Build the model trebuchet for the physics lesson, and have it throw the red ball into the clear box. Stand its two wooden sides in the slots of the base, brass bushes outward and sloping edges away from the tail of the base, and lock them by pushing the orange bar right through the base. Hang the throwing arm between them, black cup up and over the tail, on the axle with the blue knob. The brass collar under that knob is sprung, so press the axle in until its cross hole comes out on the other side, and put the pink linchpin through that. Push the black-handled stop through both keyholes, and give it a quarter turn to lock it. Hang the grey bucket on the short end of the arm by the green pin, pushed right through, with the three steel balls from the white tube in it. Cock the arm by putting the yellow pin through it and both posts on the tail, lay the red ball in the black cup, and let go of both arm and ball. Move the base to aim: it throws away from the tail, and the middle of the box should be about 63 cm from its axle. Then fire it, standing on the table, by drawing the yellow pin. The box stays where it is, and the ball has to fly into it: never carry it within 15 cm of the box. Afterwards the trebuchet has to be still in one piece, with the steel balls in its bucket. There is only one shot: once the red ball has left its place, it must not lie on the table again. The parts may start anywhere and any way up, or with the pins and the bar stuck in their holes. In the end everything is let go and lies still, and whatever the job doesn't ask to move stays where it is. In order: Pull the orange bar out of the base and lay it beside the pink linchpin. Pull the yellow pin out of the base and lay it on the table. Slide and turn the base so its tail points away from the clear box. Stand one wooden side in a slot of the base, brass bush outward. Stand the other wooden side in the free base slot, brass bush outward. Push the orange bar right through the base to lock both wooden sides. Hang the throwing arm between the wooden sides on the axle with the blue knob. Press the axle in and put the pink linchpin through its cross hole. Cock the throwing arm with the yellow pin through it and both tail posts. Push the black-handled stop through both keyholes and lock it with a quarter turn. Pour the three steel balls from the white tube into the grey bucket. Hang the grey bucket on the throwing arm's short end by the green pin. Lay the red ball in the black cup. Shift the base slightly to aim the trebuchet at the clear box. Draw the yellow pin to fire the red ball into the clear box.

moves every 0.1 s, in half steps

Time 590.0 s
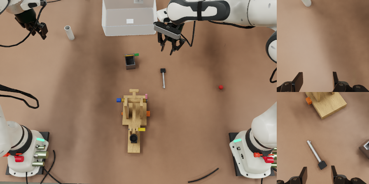C565 R535743417484593467412501547046e614631352 L388710418500600499591500458054e333625310

R495544522496448502500
R495560522496448502500e471552556
R492574521498448501500e466558556
R492588521498454501500
R493592519500462500500
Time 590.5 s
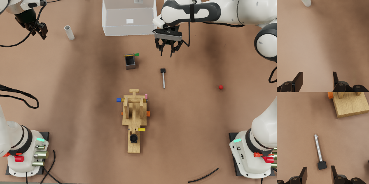C565 R536754418494592461401500516046e611639361 L388710418500600499591500458054e333625310

R492584517500470500500
R495572518502476499500
R493560519502482499500
R493548519504488498500
R493542519504492498500
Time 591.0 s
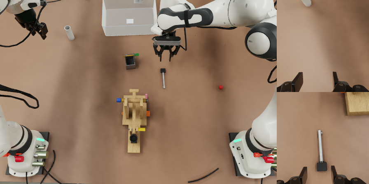C565 R536764419499591459400500503046e608646366 L388710418500600499591500458054e333625310

R494536516504494498500
R494530516505494497500
R496530515505496497500
R496530515506496499500
R496532515506496499500
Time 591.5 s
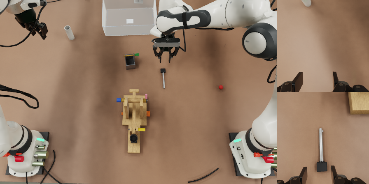C565 R536768419500591458400500500046e607648368 L388710418500600499591500458054e333625310

R494530516506498499500
R492526517506498499500
R492520517506500499500
R492518517506500499500
R492516517508500498500
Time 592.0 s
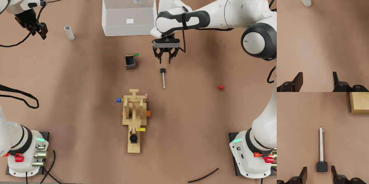C565 R536770419501591458400500499046e607649369 L388710418500600499591500458054e333625310

R494516516508500498500
R493514514506500499500
R495510509
R498506505
R500502504
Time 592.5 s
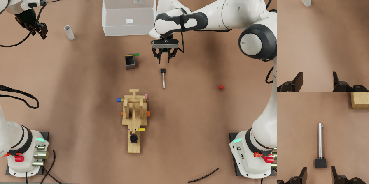C565 R535772420501592460400501498046e605650369 L388710418500600499591500458054e333625310

hold
hold
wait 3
R500512496
R500526491
R500546487
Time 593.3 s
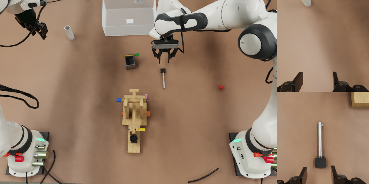C565 R535773421501592460400500499046e605651369 L388710418500600499591500458054e333625310

R501558484
R500560482500498500500
R501550484
R502540486
R503532488
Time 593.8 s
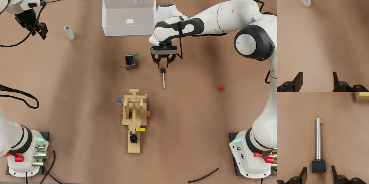C565 R534783419501592460400500498046e604655372 L388710418500600499591500458054e333625310

R506526489
R506522490
R506520490
R506516490
R504516489
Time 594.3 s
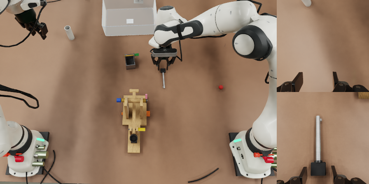C565 R534787418501592460400500498046e604656372 L388710418500600499591500458054e333625310

R506516489
R505512491
R506508493
R506504493
R506502495
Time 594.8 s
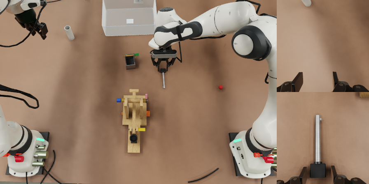C565 R534788417501592460400500498046e603657373 L388710418500600499591500458054e333625310

R506502495
R506502495
R505500496
R503496496
R504494498
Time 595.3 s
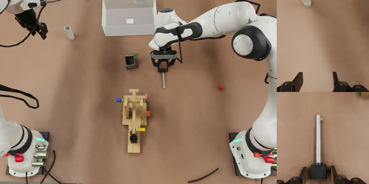C565 R535789417501592460400500498046e603657373 L388710418500600499591500458054e333625310

R504494498
R504494498
R502494499
R502496499
hold
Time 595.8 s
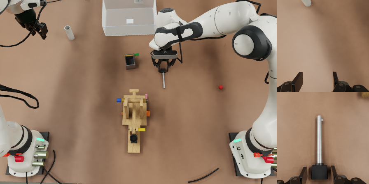C565 R535789417501592460400500498046e603656372 L388710418500600499591500458054e333625310

hold
hold
hold
hold
R498500501500500500460
R498500501500500500460
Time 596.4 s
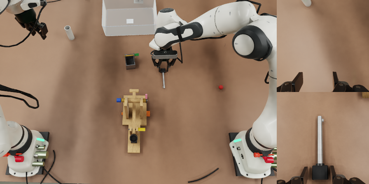C565 R535789417501592461400501498038e603656372 L388710418500600499591500458054e333625310

R498500501500500500460
R498500501500500500466
R498500501500500500472
R498500501500500500472
R498500501500500500472
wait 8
R498494501
R498488501
R499468498501502497490
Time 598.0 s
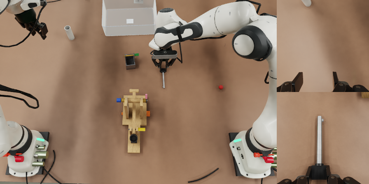C565 R535788417501592461400500498028e603655371 L388710418500600499591500458054e333625310

R499448494503504496490
R499418485505508491490
R500394471506514484490
R502382453511522477490
R505378440515528471490
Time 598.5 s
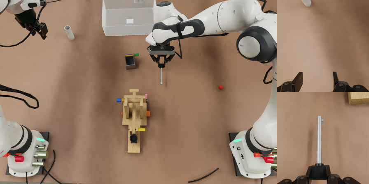C565 R531774417503594466400505505028e603648365 L388710418500600499591500458054e333625310

R510394431519532469490
R516410431522536467490
R520424431525538468490
R523434432527542472490
R525430431527544476490
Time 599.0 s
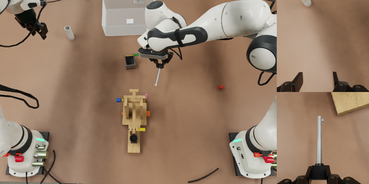C565 R528759407511597478405517526028e601637352 L388710418500600499591499458054e333625310

R526424433528546480490
R526414433530546484490
R525408431530548488490
R526406428529548491490
R529406425528550494490
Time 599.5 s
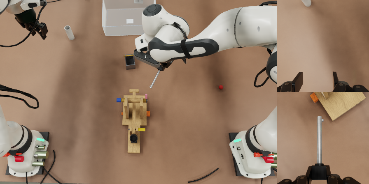C565 R527742394514599492420516557028e606626335 L388710418500600499591499458054e333625310

R533408420525550497490
R536412417524552500490
R538416411520552504490
R537422405517554508490
R539428400511554510490
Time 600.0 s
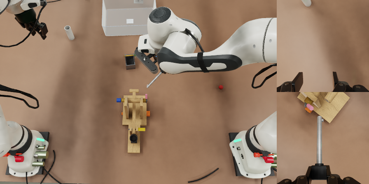C565 R529725381509600502441504581028e617619317 L388710418500600499591499458054e333625310

R541434399510556511490
R541442399506554513490
R544448400503554512490e587496404
R539466422502540508490e571500429
R540472420498540510490
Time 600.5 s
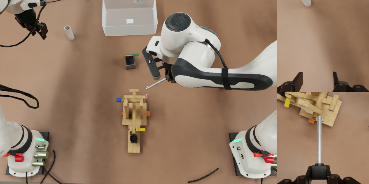C565 R533714365501600506467495594028e630617301 L388710418500600499591499458054e333625310

R540476415493544512490
R534484431493536508490
R536494430491536509490
R535504424491536509490
R531532426488534508490
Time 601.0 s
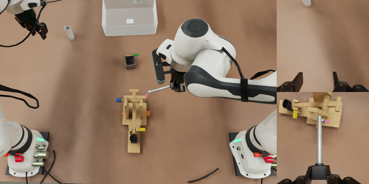C565 R536712353494600502488498599028e639618292 L388710418500600499591499458054e333625310

R526556433490530507490
R512574455494522505490
R499578474497516504490e499498512
R491574485498512501490e486494522
R488560488498508501490
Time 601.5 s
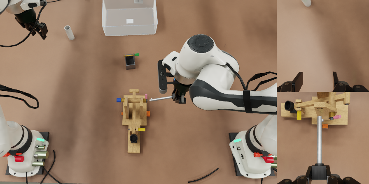C565 R538722346491600500498500600028e642619290 L388710418500600499591499458054e333625310

R484550494497506499490
R484542499
R482536500
R484534499
R486532498
